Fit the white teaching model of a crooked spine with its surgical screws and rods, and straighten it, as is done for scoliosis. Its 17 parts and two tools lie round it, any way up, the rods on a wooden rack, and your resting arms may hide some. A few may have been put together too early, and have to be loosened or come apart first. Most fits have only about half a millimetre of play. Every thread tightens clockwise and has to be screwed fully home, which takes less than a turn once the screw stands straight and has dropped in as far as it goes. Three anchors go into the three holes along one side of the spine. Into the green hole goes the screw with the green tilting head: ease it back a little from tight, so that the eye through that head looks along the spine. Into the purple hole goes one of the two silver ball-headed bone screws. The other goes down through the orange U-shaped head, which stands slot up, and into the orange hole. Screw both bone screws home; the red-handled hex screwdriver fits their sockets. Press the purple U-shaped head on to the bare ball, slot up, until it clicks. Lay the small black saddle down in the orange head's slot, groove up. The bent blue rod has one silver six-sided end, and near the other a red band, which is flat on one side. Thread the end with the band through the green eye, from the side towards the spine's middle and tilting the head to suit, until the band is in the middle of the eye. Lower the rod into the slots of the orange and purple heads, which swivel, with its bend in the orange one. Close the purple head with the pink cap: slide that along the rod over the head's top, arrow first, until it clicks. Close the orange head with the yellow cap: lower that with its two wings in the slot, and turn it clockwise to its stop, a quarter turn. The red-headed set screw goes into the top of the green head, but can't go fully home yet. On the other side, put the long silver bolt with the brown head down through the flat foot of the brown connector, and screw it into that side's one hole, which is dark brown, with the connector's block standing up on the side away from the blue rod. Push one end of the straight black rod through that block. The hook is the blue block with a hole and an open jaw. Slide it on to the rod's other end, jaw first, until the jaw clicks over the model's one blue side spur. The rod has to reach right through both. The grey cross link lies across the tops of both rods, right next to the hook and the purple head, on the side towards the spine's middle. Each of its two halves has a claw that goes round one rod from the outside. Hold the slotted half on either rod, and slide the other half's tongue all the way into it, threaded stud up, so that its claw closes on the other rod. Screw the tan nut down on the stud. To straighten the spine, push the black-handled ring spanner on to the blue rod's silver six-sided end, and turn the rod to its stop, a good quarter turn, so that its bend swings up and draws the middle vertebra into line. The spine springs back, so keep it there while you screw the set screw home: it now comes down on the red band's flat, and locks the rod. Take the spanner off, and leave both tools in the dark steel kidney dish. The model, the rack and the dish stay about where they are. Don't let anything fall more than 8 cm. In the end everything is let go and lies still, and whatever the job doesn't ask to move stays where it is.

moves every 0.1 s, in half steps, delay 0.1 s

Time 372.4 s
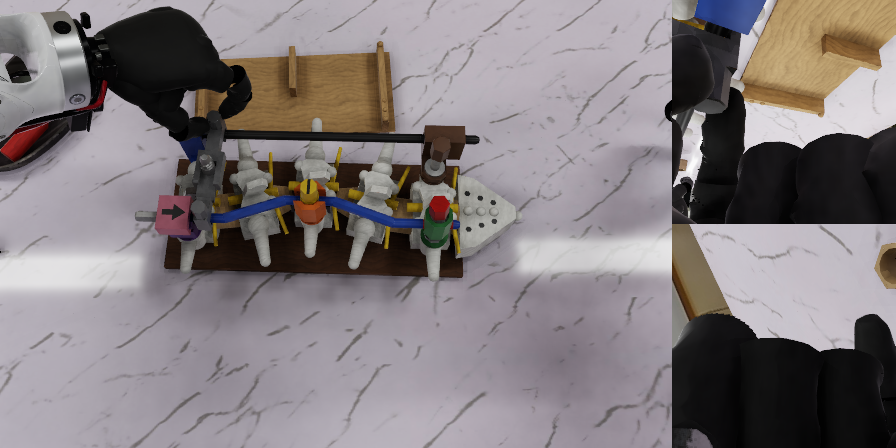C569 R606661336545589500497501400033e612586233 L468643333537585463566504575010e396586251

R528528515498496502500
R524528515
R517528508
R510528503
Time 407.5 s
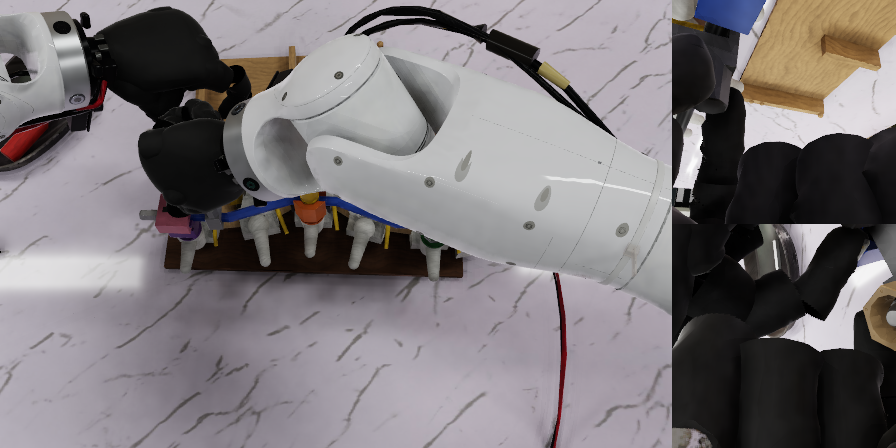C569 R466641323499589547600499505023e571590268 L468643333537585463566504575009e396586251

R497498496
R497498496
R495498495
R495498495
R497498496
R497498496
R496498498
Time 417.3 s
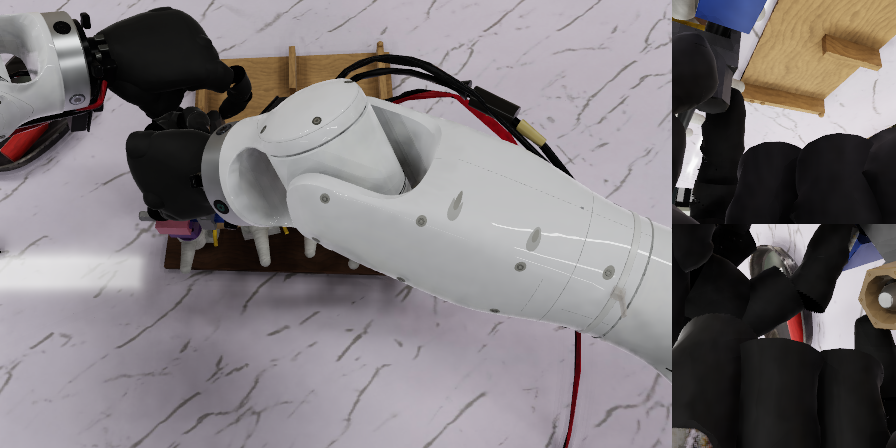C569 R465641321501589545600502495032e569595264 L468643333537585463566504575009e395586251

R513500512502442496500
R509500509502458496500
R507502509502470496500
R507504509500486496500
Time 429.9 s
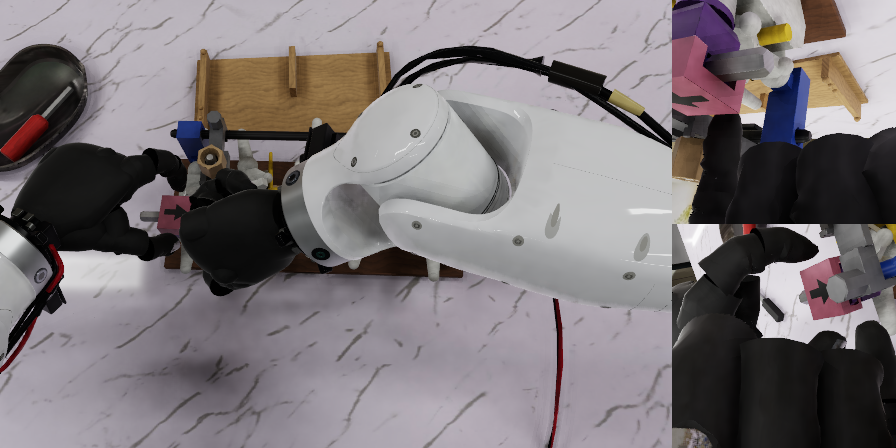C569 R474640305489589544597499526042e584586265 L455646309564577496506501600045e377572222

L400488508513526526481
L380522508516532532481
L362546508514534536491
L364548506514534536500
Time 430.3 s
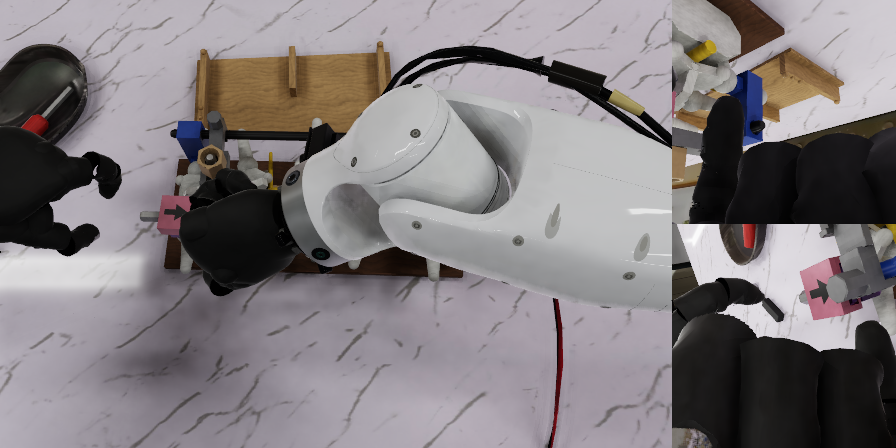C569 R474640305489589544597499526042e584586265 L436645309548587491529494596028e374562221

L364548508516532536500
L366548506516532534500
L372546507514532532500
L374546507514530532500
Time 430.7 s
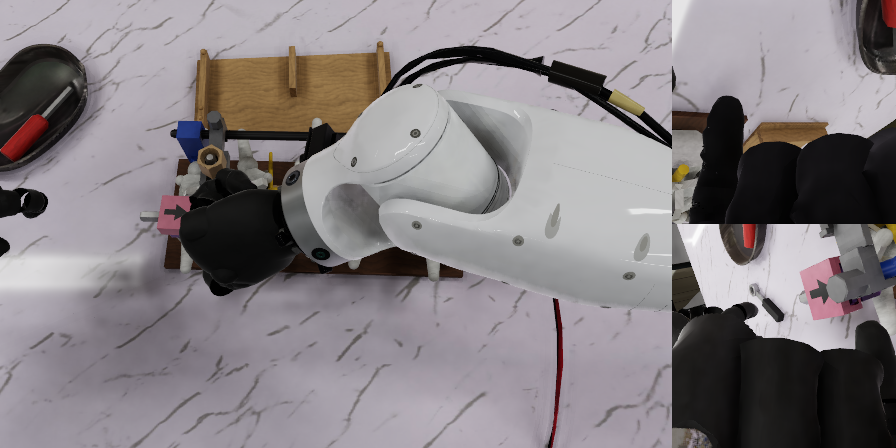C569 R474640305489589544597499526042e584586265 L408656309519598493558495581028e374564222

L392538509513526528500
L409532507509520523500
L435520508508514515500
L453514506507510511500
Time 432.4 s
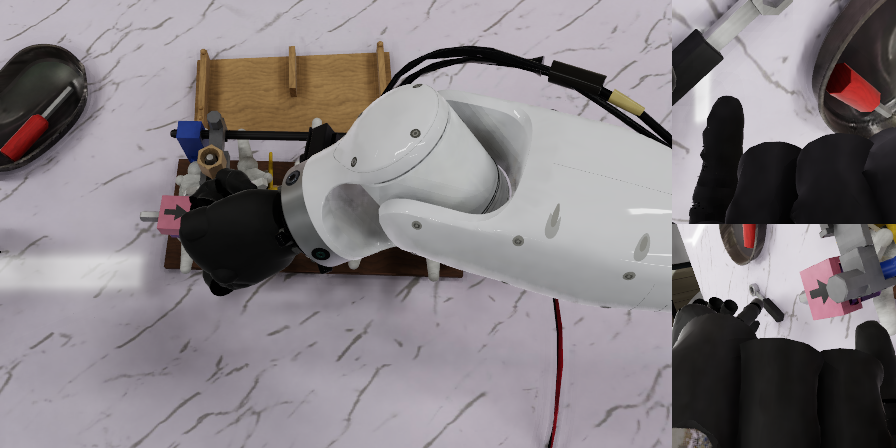C569 R474640305489589544597499526042e584586265 L392668315500600498574502567028e379575229

L502524504
L498520500
L500514500
L502508502
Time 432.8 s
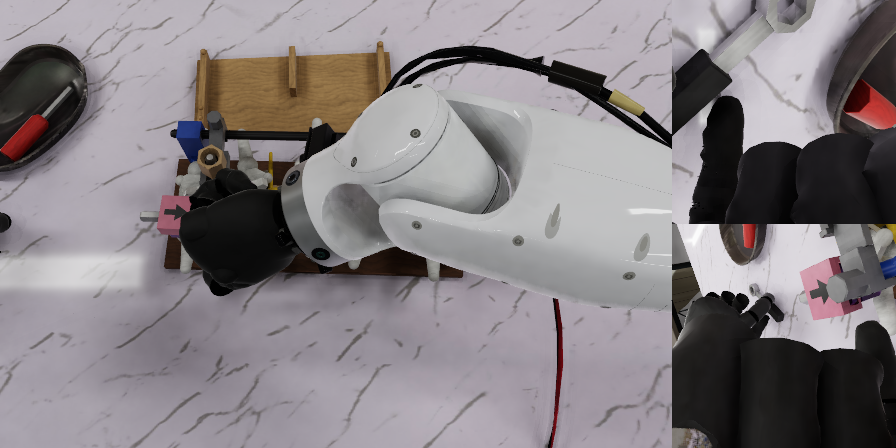C569 R474640305489589544597499526042e584586265 L392672315499600497574502567028e381578231

L500502502
L500500500502500500473
L500500500502500500473
L500500498500500500492
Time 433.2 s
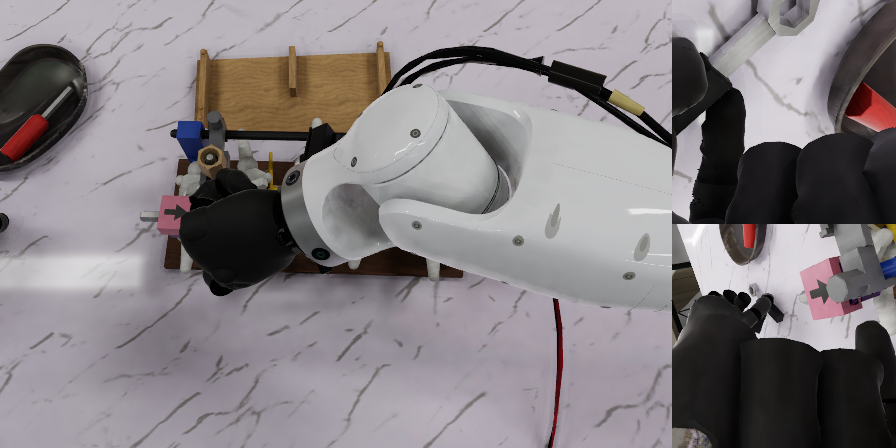C569 R474640305489589544597499526042e584586265 L392673315499600498574502567012e381578232

L500498500500500500492
L500498500500500500492
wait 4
L500476500
L500454500
L514448504485484494492
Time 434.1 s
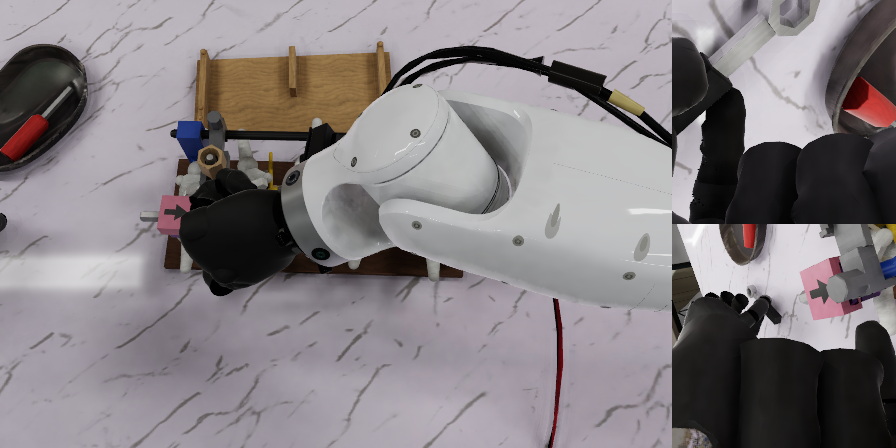C569 R474640305489589544597499526042e584586265 L392670315500600497574502568012e380577231

L532458506467470488492
L551468508454458484492
L559474515444448481492
L567478516442446479492
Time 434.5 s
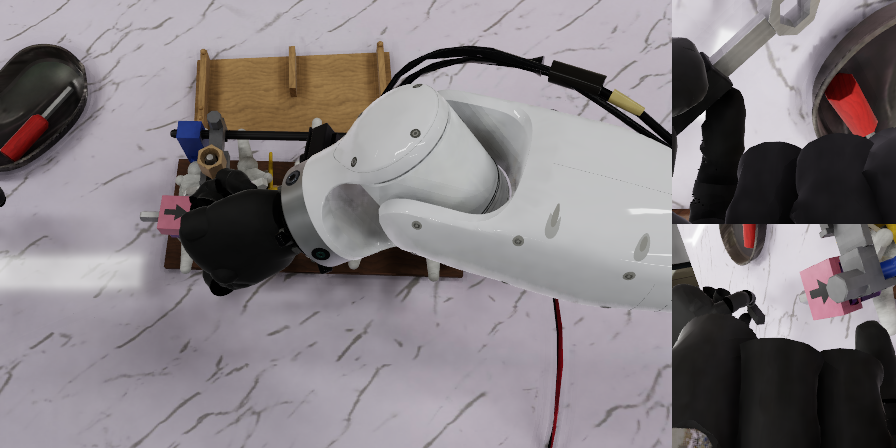C569 R474640305489589544597499526042e584586265 L398663316512595472554518583012e379574230

L566478518440442479492
L567478516436440478492
L567478516434438478492
L566478518434438478492
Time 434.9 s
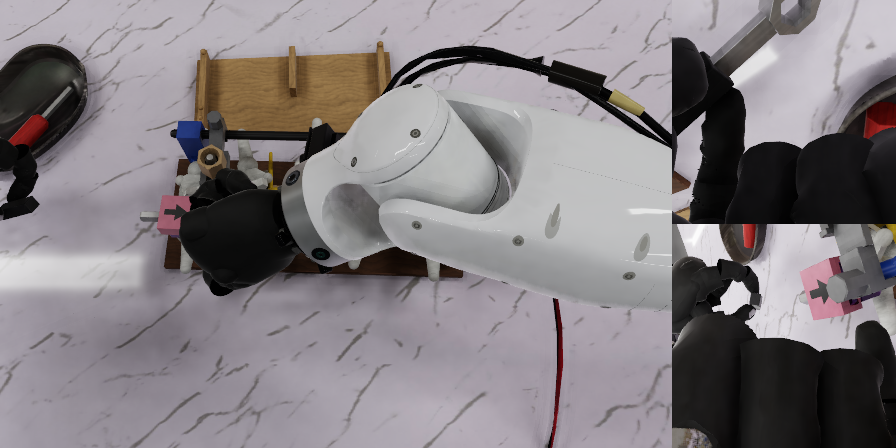C569 R474640305489589544597499526042e584586265 L410659318543572446522549584012e383578237

L560480519440440481492
L556482519442442481492
L556482517440442479492
L558482517440440479492
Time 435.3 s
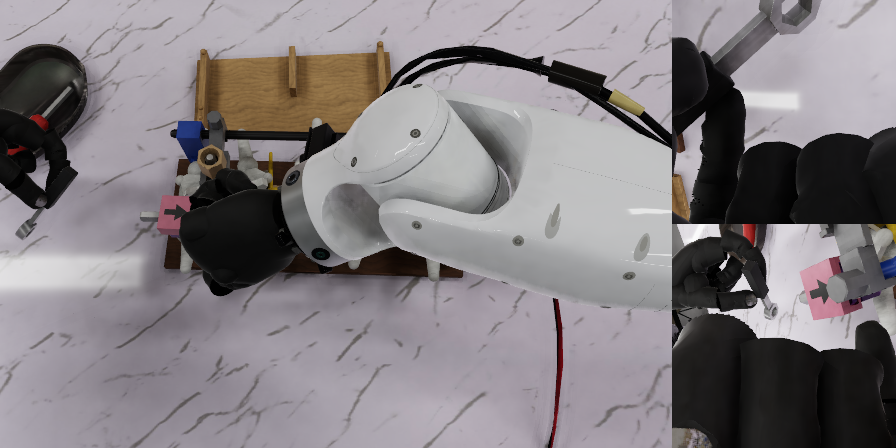C569 R474640305489589544597499526042e584586265 L423656320576537447500582557012e390583246

L558482517440440481492
L553484514446446481492
L551486514450450484492
L543490509459460487492
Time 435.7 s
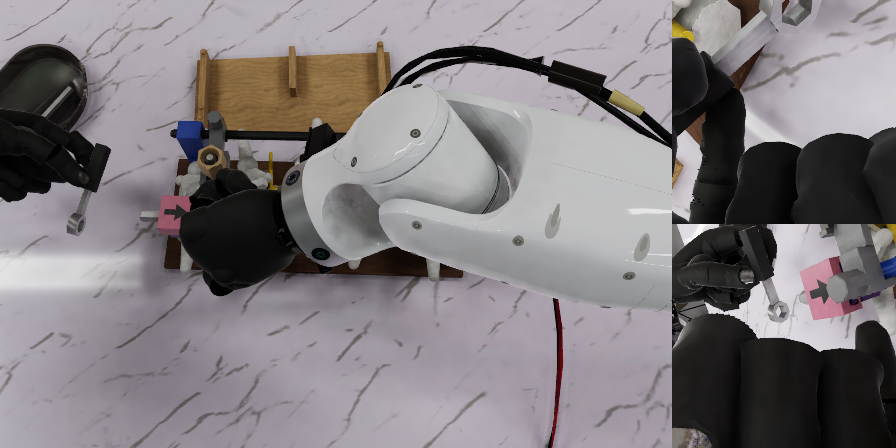C569 R474640305489589544597499526042e584586265 L435652323598506479497599512012e396586252

L543492507469470488492
L538498503483484494492
L540500499494496497492
L524500499
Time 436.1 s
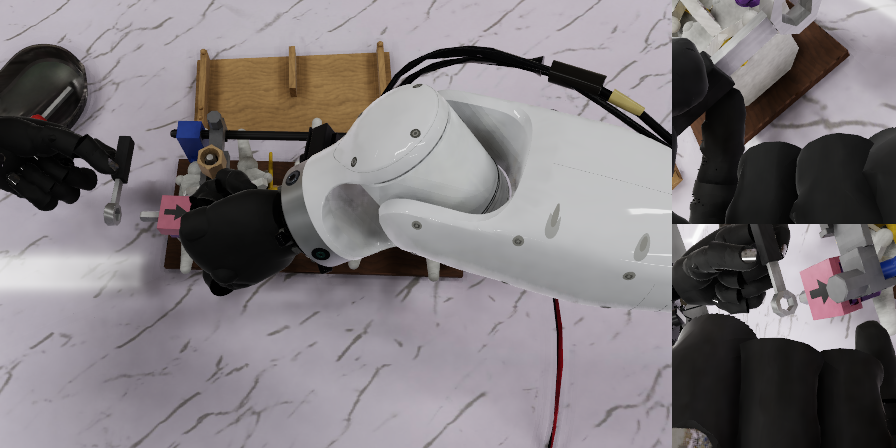C569 R474640305489589544597499526042e584586265 L443651324600499493501600498012e398588252

L510500499
hold
hold
L508500501502500498492
L514500502503498494492
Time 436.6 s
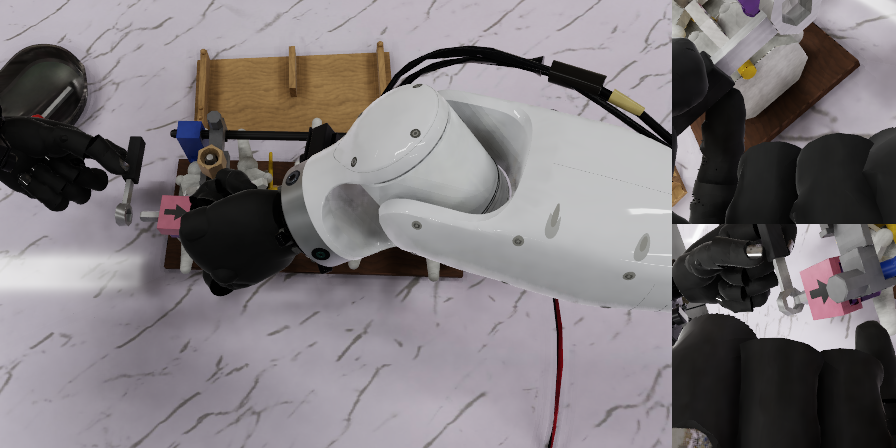C569 R474640305489589544597499526042e584586265 L444651324600498492502600498012e399589252

L516502500501500494492
L514502498
L512500499
L512500499
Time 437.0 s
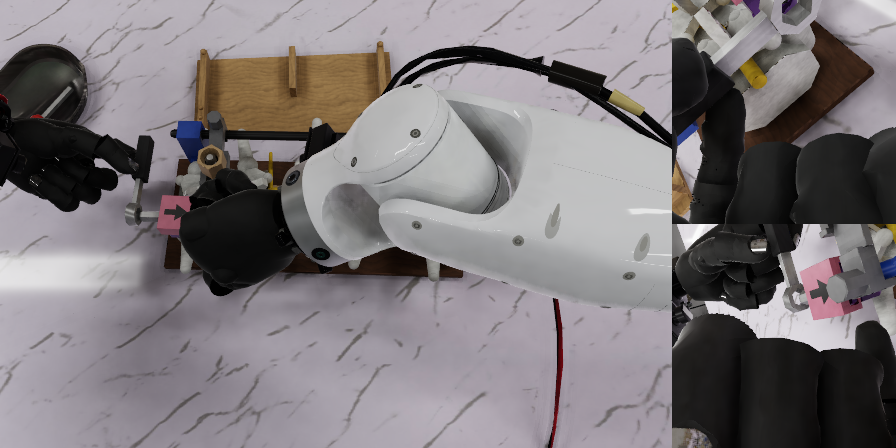C569 R474640305489589544597499526042e584586265 L446651324600496493504600499012e399589252

L508500499
L504500498
L502502500
hold
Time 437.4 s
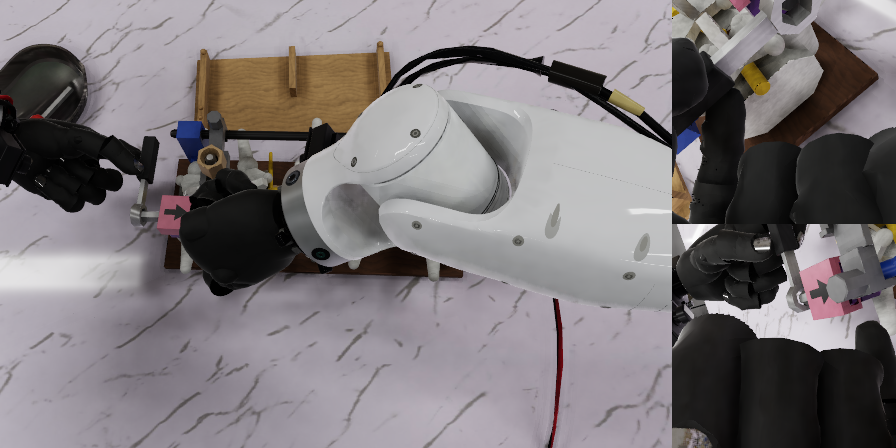C569 R474640305489589544597499526042e584586265 L448651324600496492504600499012e399590251

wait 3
L504500500
L510502499
L514500500
L516500498
L510500497
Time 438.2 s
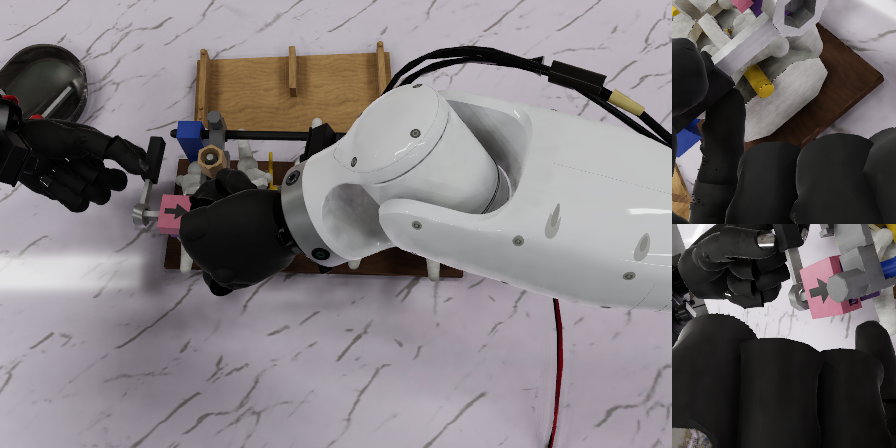C569 R474640305489589544597499526042e584586265 L449651324600496493504600499012e400590251

L506500499
hold
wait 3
L500502498500496500492
L498502500498494500492
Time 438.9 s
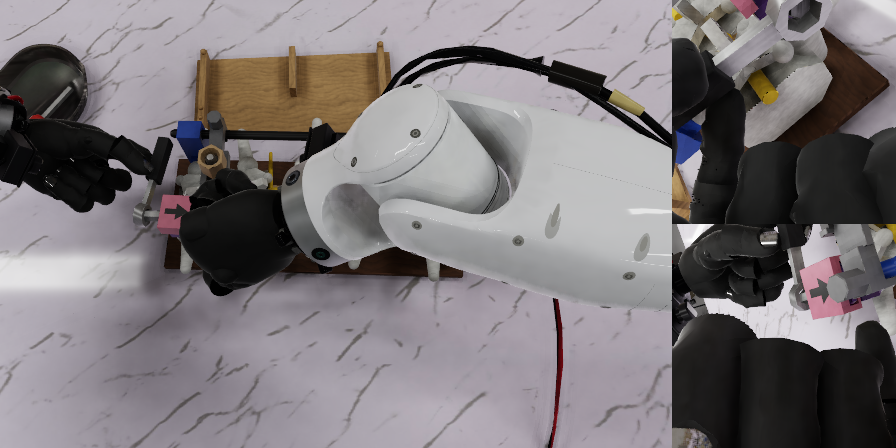C569 R474640305489589544597499526042e584586265 L450651324600496493504600499012e400591251

L494502497498492500492
L494500499498492500492
L492502497498492502492
L494502499498492502492
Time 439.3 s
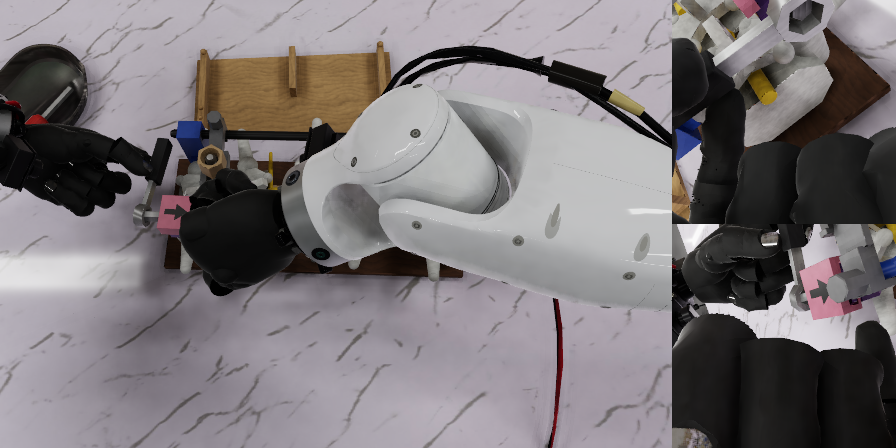C569 R474640305489589544597499526042e584586265 L450651324600495499504600497012e399591249

L494500499498492500492
L492500499498492500492
L492500499498492502492
L492500499498490502492
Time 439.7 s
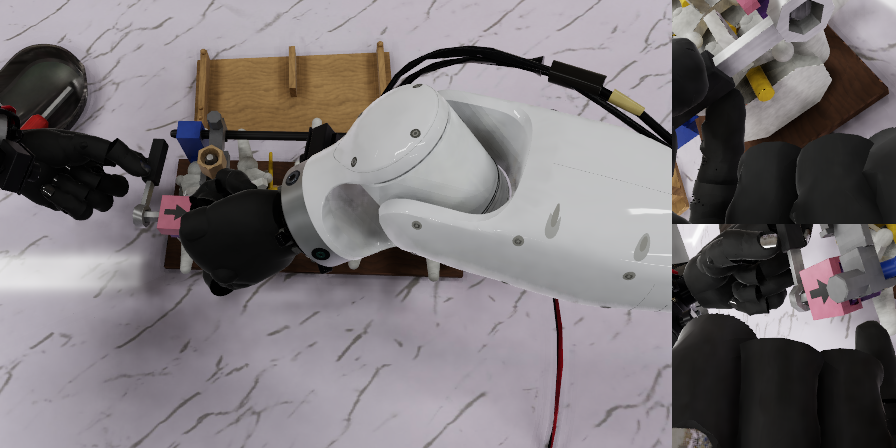C569 R474640305489589544597499526042e584586265 L449651323600496503504600496012e398592247

L500500498498494500492
L502500498
L506500499
L510500499
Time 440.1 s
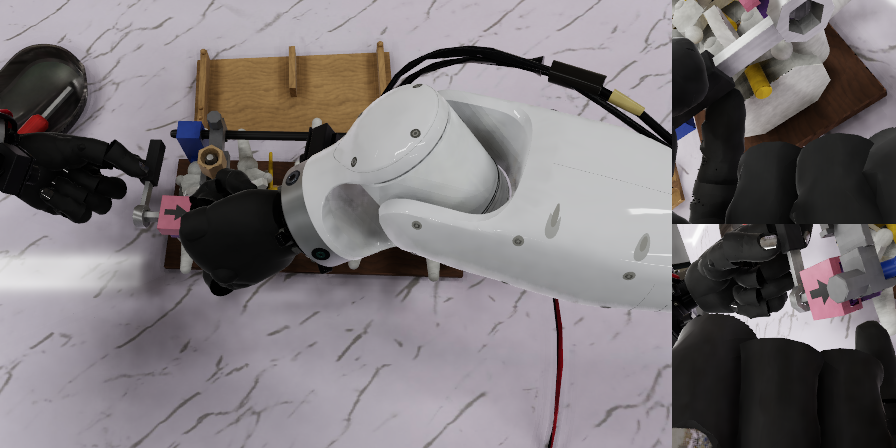C569 R474640305489589544597499526042e584586265 L449652323600496507504600495012e397592246

L512500499
L512500499
L506500499
Le494492499
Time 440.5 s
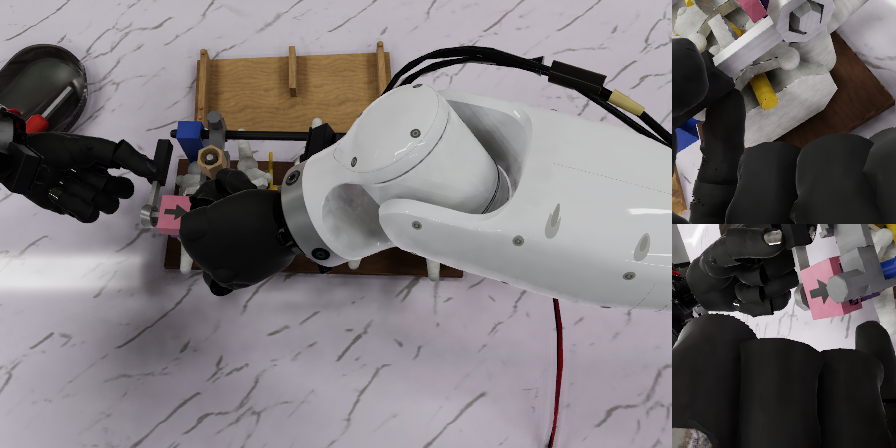C569 R474640305489589544597499526042e584586265 L451652323600496506504600495012e398593246

Le492492501
hold
hold
hold
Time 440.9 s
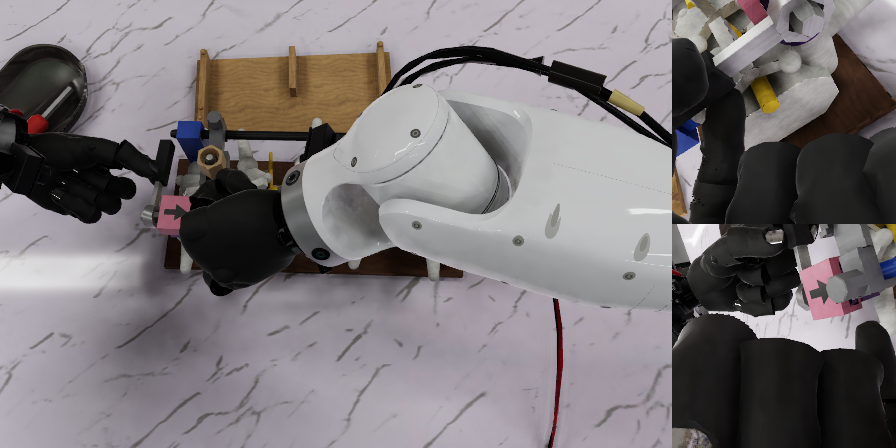C569 R474640305489589544597499526042e585585265 L451652323600496507504600495012e397592245

R505478495 L498494500512500499492
R507456491 L500490500524500499493
R531438494496498500485 L498488498529500497493
R555434494488494497485 L498486498530500498493
R592454505479490491493 L498488496530498500493
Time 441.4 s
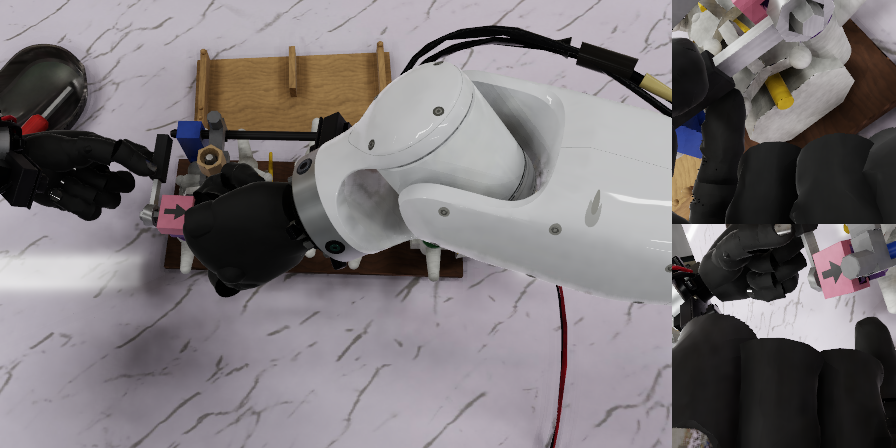C569 R481631303490592539596499528029e590580265 L451649323600493505506599515011e394593239

R613474512473486489500e554420502 L498488496528498499493
R625488519471488487500e548416504 L498486496529500497493
R621490518471488487500 L499486494529500497493
R601502516477490489500 L499486494530500500493
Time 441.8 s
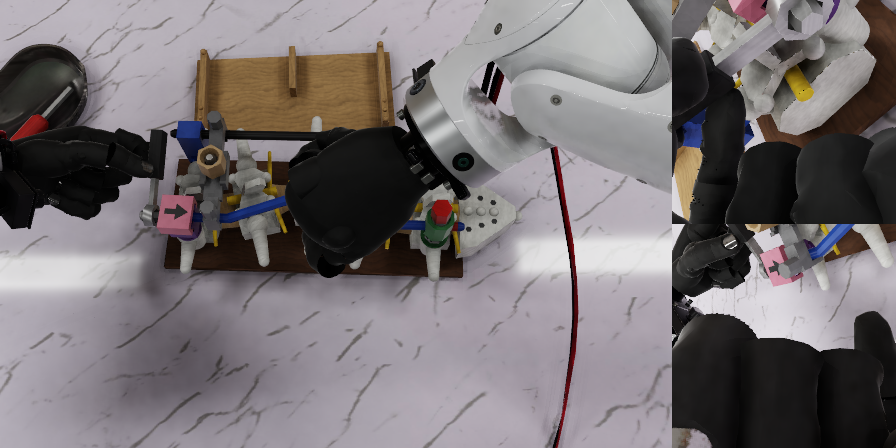C569 R500627303492598520593500538029e598569265 L451647323600492504506594533011e392594232

R586514518481492490500 L499486494530502500493
R569526512483494492500 L499488492528504499493
R563532514485496492500e492474513 L499488492528504501493
R547530510489496495500e490478513 L497490492528504501493
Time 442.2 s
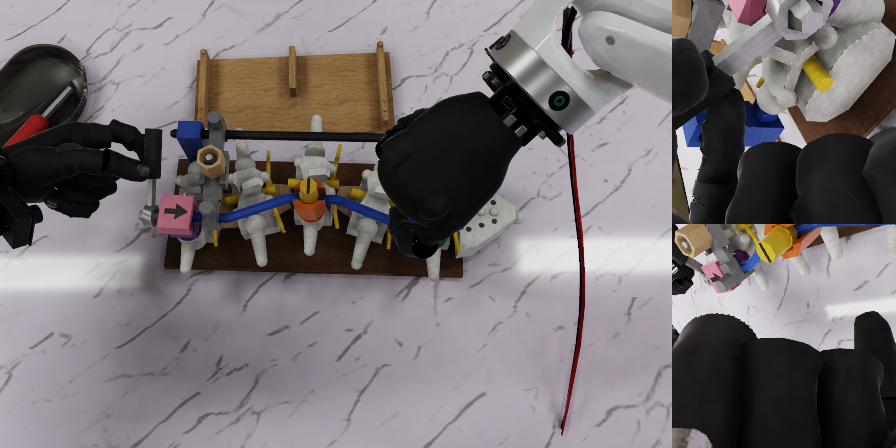C569 R517630305497600506590500544029e600563266 L451644322600491500507585553011e391595226

R537524510493496495500 L497488492530506504493
R518512504 L497490490530506504493
R506504503 L497490490528506503493
L497492490528504503493
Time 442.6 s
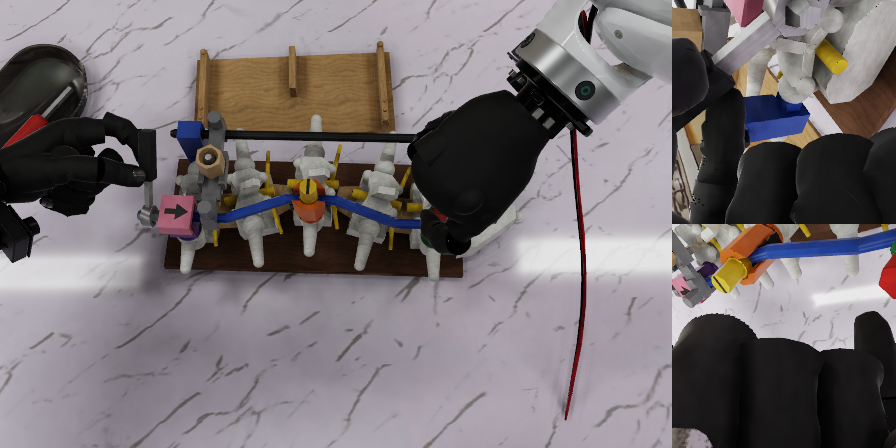C569 R523633306500600501589500546029e599560267 L451642320600494494508571569011e389594221

L499490490528504503493
Re497484506 L499492488528504503493
Re497482506 L497492488528504503493
L497492488528504503493
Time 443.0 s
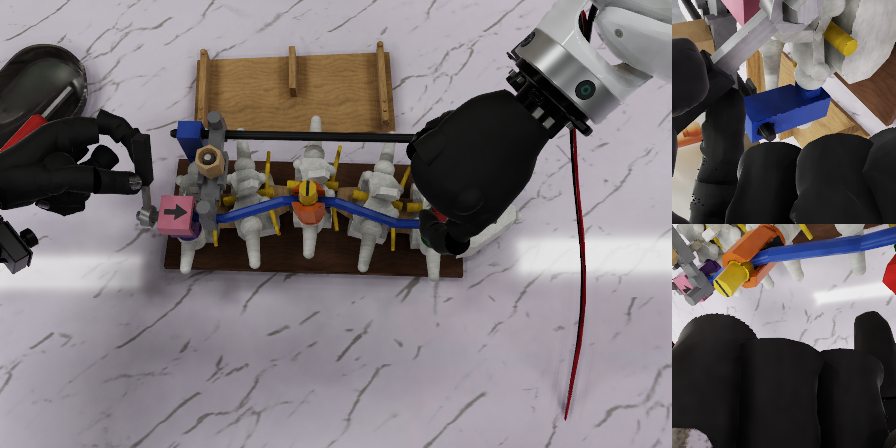C569 R523633306499600500589500546029e599559268 L450640318600499490509555583011e389594217

L497492488530504506493
L497494488530502506493
L497494488528502503493
L499496488528502503493
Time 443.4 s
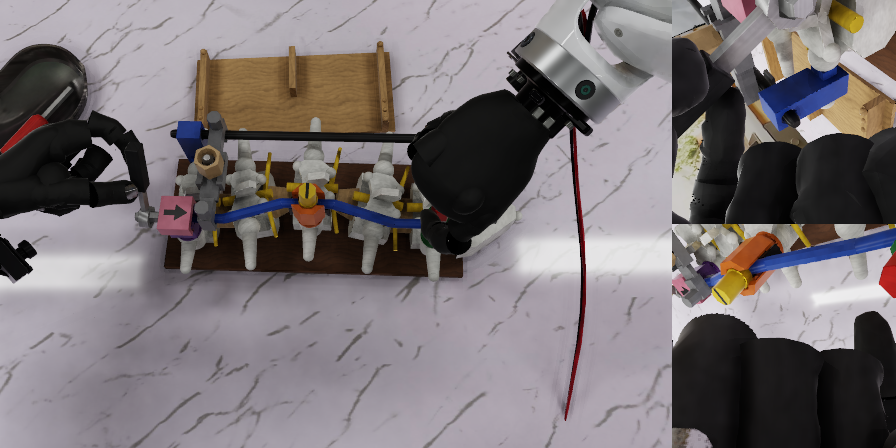C569 R523633306500600501589500546029e598558268 L450639316599505488509537593011e388594214

L499496488528502505493
Re497484506 L499498488524500505493
Re497484506 L499498490522500503493
L499498494512500499493
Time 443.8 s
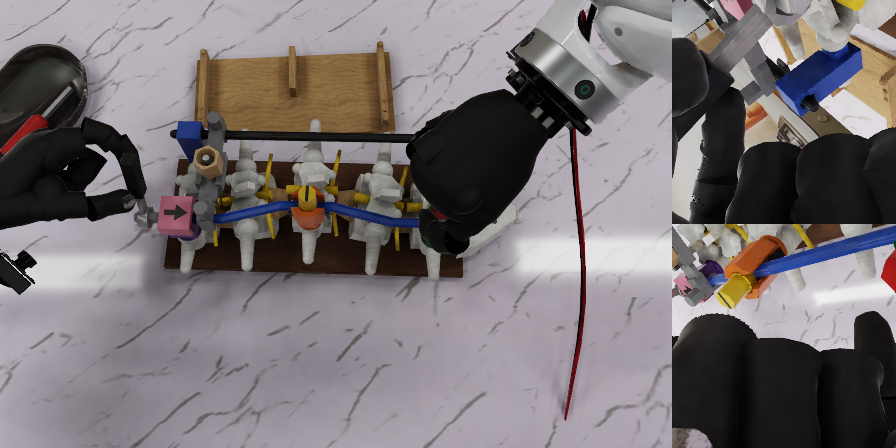C569 R523633306499600501589500546029e598557269 L450638314599512488510518598011e389594211

hold
hold
hold
hold
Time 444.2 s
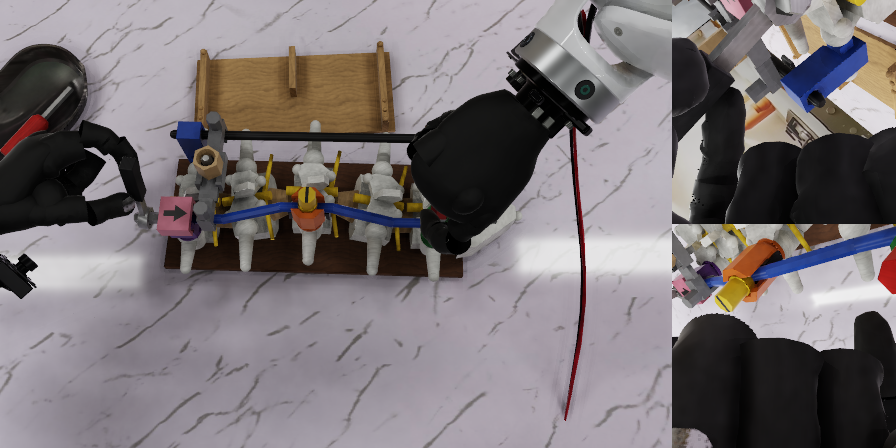C569 R523633306500600501589500546029e598556269 L450638313599512488510515598011e389594210

hold
hold
hold
L498500496508500501493
L499500492518500502493
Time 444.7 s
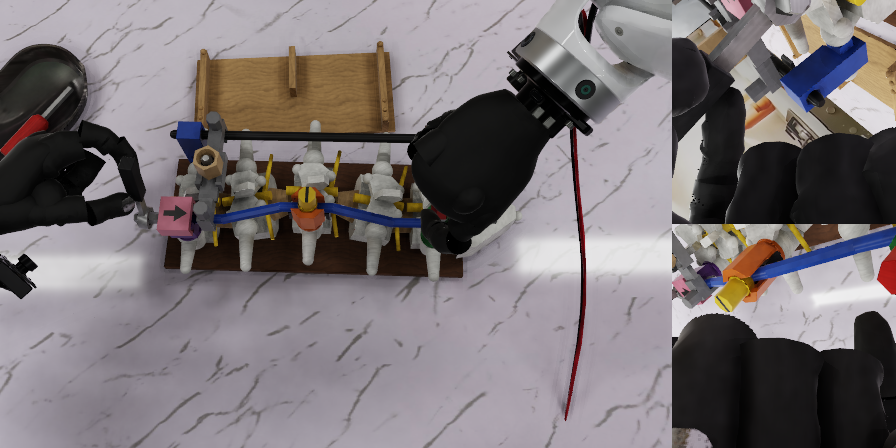C569 R523633306500600501589500546029e598556269 L450637313599512489510513599011e390595209

L497500490520500502493
L497500490520500502493
L497502492520500504493
L497502492518500502493
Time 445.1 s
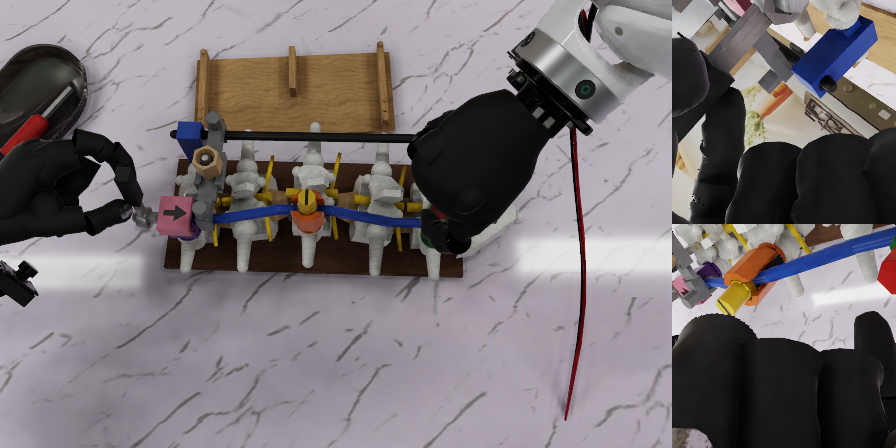C569 R523633306500600501589500546029e598556269 L449637311598516490510499599011e391596208

L497502492518500502493
L497502490520498502493
L497504490520498502493
L497504492518498502493
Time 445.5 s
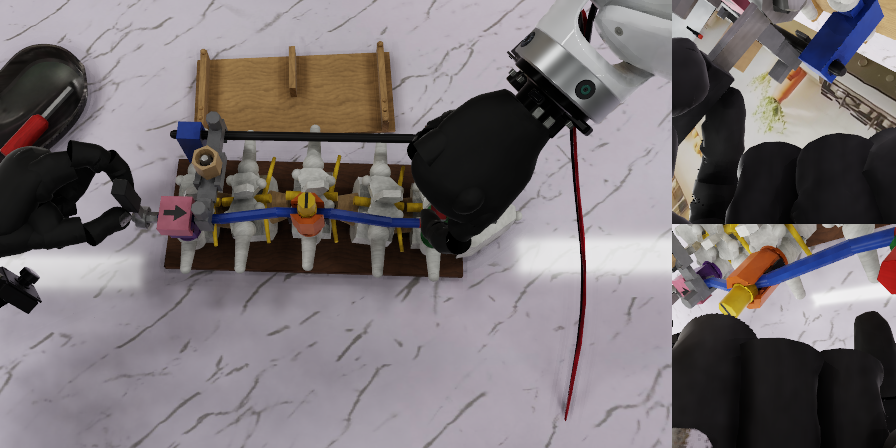C569 R523633306500600501589500546029e598556269 L449637309598519494510483598011e394599206

L495504491520500502493
L495504489520500502493
L495506491518498502493e504504502
L497506492518498502493e500500504
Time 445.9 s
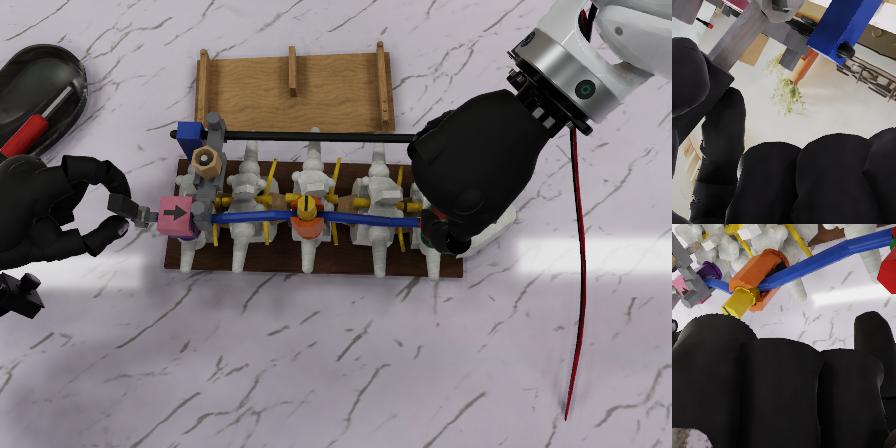C569 R523633306500600501589500546029e598556269 L448637308598521496510471595011e397602205

L499508492518500502493
L499506492518500502493
L501506494510500501493
L500504496e492494503
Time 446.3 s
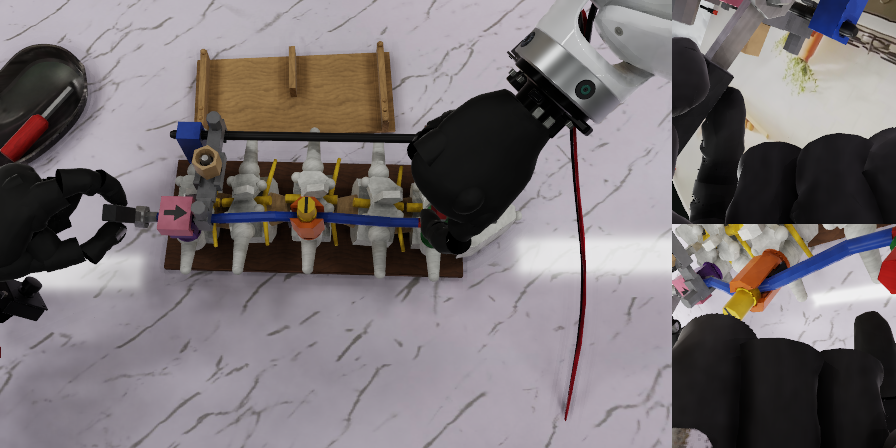C569 R523633306500600501589500546029e598556269 L448638306597522500509458590011e398603205

L500504498e487490505
L502504498
L502504498
L502504498
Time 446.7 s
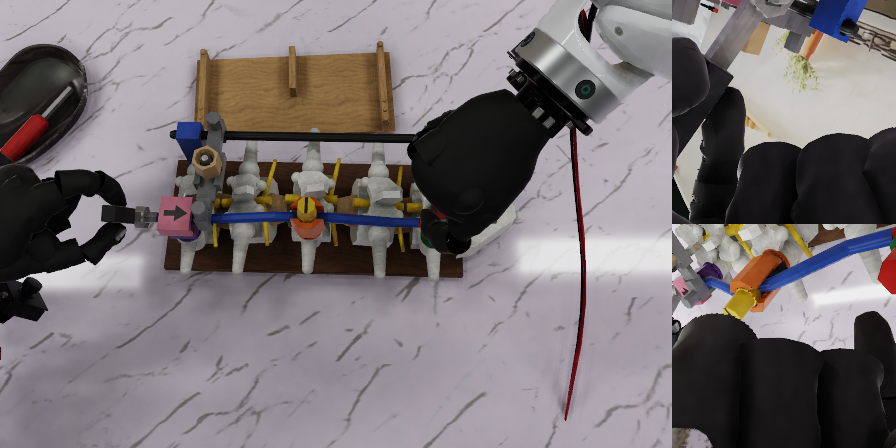C569 R523633306500600501589500546029e598556269 L448638306597522501509458590011e397602206

L502504498
L502504498
L502504498
L500504498
L500504498
L500504498
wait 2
R500514502500502500500
R500528504500504500500
R500534502
R500532502498504500500
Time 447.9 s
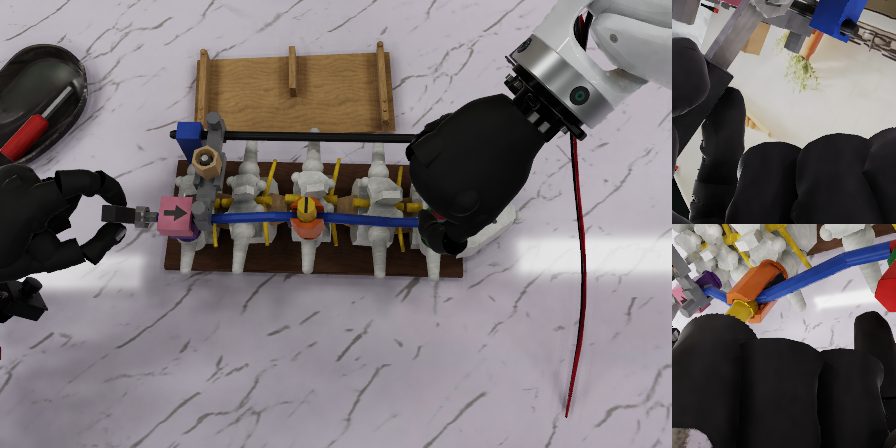C569 R523637307499600501590500544029e597558269 L448638306597522500509458590011e397602206

R500518500
R500508498
R500500498
hold
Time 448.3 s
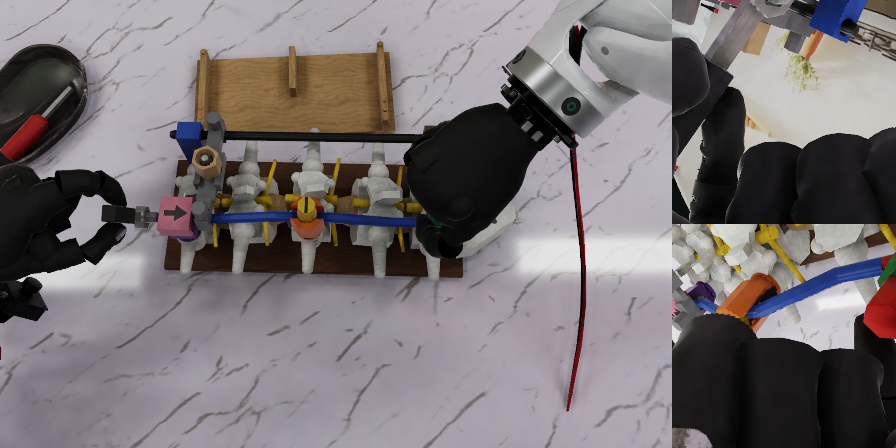C569 R523640307500600501590500543029e596559269 L448638306597522500509458590011e397602206

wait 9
R500500500500500500472
R500500500500500500472
R500500502500500500489
R500500502500500500489
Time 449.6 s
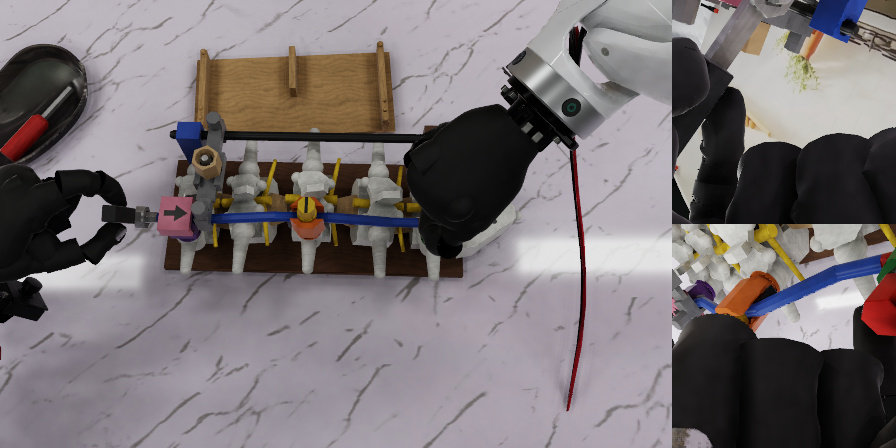C569 R523640307500600500590500543015e597559269 L448638306597522500509458590011e397602206

R500500502500500500489
R500500502
R500500500
R500500500
R500500500
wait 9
L502502500494500501493
L504502502488500501493
L504500502486500502493
L504500502488500503493e475478505
L504502500e481482508
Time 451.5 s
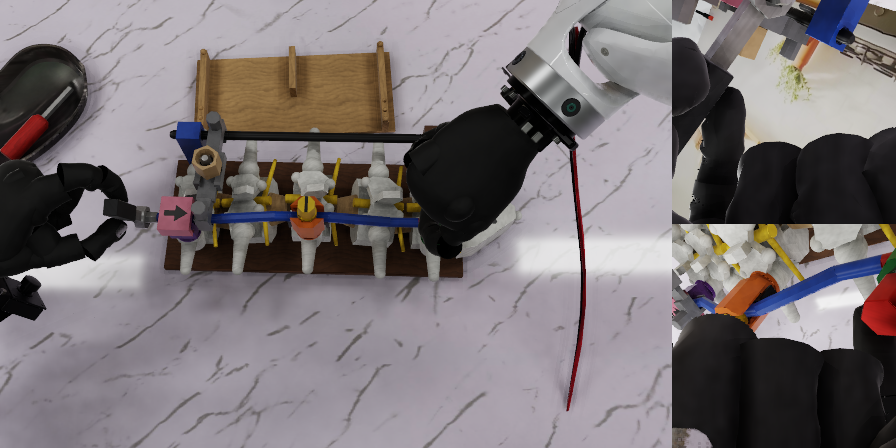C569 R523640307500600500590500543015e597559269 L448638307597523499509465593011e396600206

L504502497502502500493
L505504495508500499493
L503504494510500499493
L503504494510500499493e501502508
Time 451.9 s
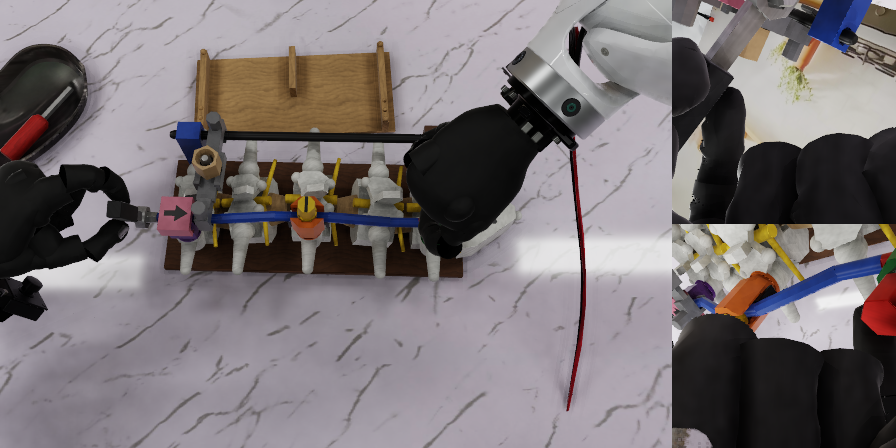C569 R523640307500600500590500543015e597559269 L448638307597523499509462592011e394599207

L503504494510500499493e499500510
L503504494506500499493
L502504496
L504504497
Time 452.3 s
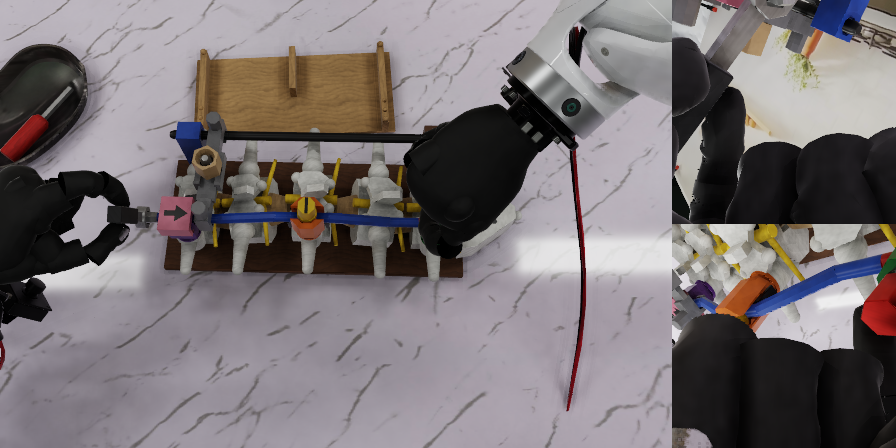C569 R523640307500600500590500543015e597559269 L448638306597523501509457590011e394600208

L504504497
L504502497
L504502497
L504504497
L504504497
L504502497
L502502496
L504504497
L504504497
L504502497
R504502500 L504502500490502501493
R506502499 L503500504482502502493
R506502501 L505500505480502502493
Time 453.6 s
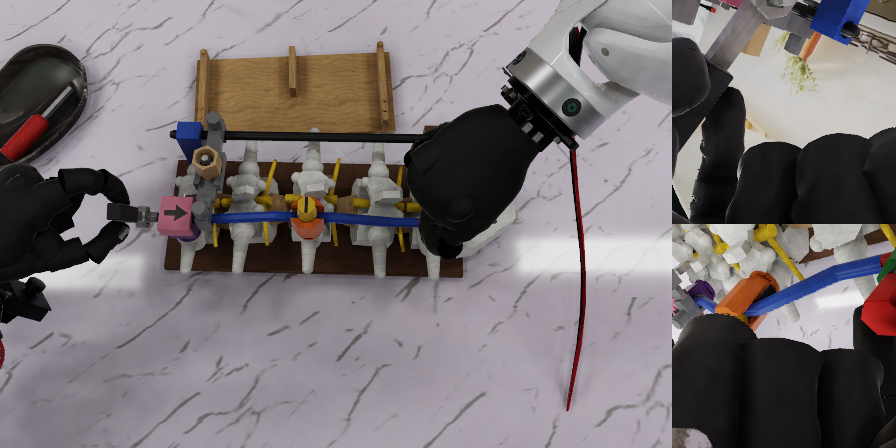C569 R523640307499600500590500543015e597559269 L448638307598522500509461592011e394599208

R504502500 L505500505480500502493
R504502500 L505500505482500502493
L503500504482502502493
L503500506480502502493e476474511
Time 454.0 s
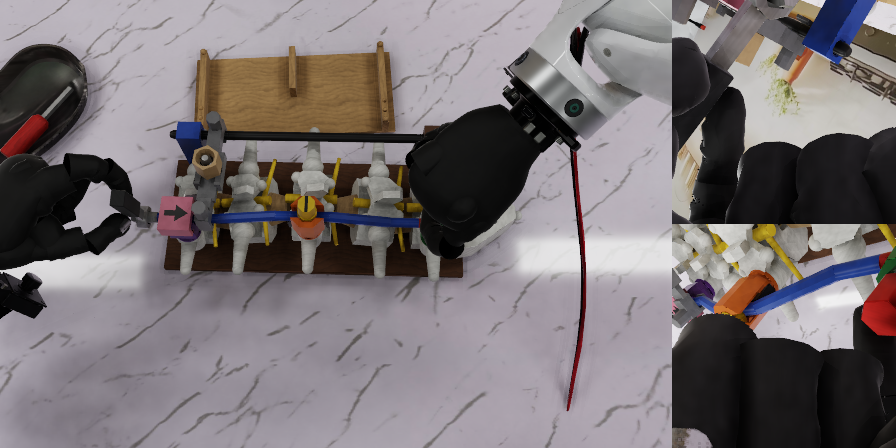C569 R523640307499600500590501543015e597559269 L449637308597523497509474596011e390595208

L503500506479502504493e476472513
L504502498496502502493
L503502492512500499493
L501502490516498498493
